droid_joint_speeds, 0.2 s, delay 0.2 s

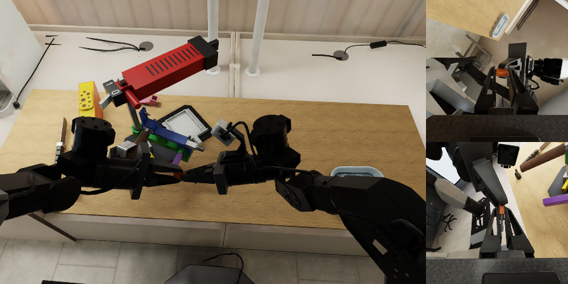R joints 37 122 -60 -35 56 18, 283 63 247, -8 97 -23, 79 -8 -61, 6. L joints -20 102 -43 -16 -50 -89, 284 87 248, 20 -87 -45, 58 -26 77, 16. Camera 40 -6 774, 53 4 -85, 7 -100 0

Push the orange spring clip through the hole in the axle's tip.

[0.00, 0.00, 0.00, 0.01, 0.00, 0.00, 0.78, 0.00, 0.00, 0.01, 0.02, -0.01, -0.02, 0.92]
